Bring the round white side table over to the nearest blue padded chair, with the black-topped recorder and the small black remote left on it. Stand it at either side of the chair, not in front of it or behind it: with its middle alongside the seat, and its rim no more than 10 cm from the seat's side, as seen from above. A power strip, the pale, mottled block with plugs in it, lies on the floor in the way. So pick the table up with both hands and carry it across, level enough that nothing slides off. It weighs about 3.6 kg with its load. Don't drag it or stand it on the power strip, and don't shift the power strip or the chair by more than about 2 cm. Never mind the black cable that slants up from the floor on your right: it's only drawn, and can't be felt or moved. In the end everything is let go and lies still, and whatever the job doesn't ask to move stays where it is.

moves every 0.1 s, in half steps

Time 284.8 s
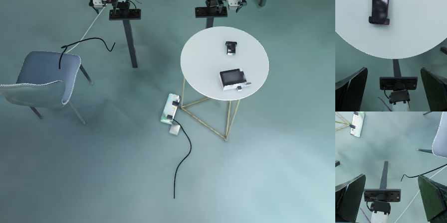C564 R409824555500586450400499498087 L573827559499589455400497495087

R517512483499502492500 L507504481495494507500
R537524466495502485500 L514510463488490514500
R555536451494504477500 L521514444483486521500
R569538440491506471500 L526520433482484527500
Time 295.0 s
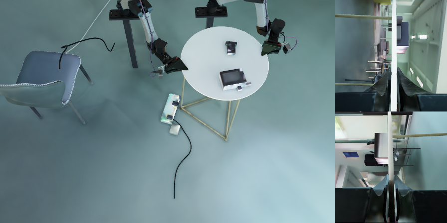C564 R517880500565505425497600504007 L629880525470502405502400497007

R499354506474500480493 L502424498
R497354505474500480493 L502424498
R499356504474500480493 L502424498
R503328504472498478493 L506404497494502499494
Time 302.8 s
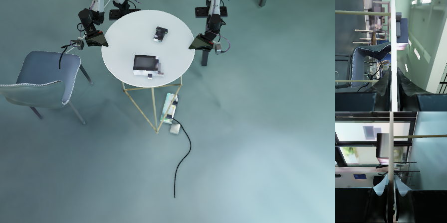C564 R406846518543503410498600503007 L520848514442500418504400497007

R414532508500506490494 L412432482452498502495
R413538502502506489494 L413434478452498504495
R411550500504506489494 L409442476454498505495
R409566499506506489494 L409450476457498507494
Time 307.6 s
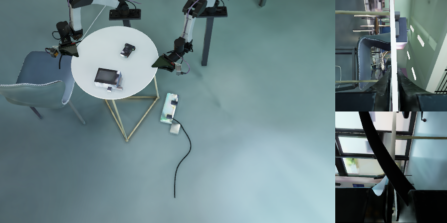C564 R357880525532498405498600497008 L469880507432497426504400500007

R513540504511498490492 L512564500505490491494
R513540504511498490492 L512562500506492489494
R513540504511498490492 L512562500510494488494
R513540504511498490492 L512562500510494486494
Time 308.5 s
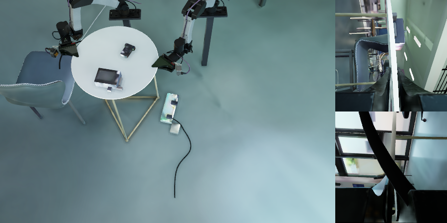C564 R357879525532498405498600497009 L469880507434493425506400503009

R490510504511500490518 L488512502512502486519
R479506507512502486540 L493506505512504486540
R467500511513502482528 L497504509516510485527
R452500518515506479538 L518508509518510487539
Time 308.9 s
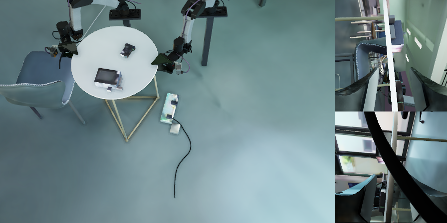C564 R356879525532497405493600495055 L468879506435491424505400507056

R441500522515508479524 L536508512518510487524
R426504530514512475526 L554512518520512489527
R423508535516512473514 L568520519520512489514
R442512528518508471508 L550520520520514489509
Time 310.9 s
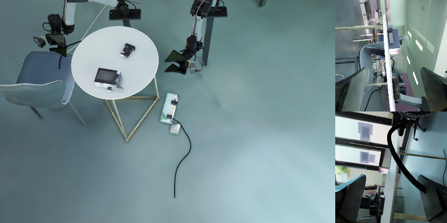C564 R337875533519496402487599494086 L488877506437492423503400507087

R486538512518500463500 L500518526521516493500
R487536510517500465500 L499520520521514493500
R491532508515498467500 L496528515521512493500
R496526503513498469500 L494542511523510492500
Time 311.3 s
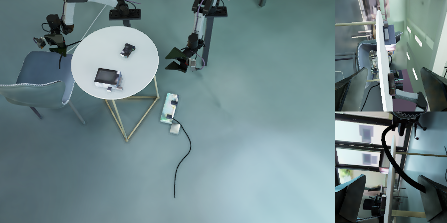C564 R335878534518498402492600497086 L488873508434492426503400508087

R500518500512498474500 L493550509523506492500
R502514500509500478500 L497544505519504493500
R502510500507500483500 L498534500515500495500
R502508500506500487500 L500522498510500498500
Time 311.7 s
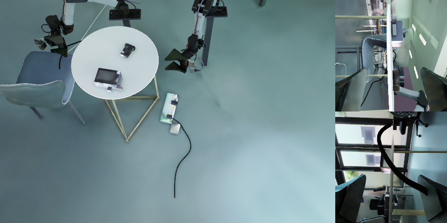C564 R335879534519500402499600500086 L488878509431500427500400500087

R502506500505500491500 L502514498506498499500
L502506498
L502504498
hold
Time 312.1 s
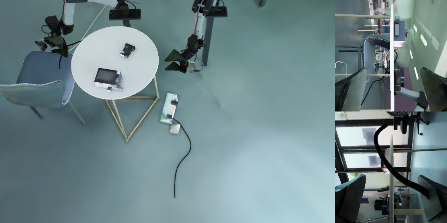C564 R335880534519501402504600502086 L488879509431501427500400498087

hold
hold
hold
R502496500
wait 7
R500496500
R500496498
R500496498
R498496500
R498496500
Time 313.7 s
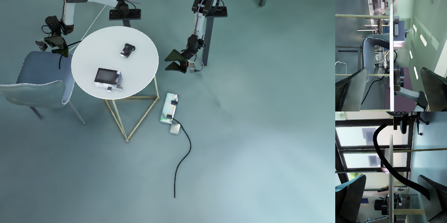C564 R335880534519501402504600502086 L488879509431501427500400499087

R498494500
R500496498
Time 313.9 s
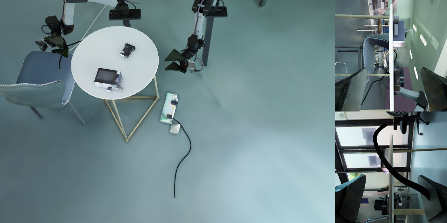C564 R335880534519501402504600502086 L488879509431501427500400499087

done
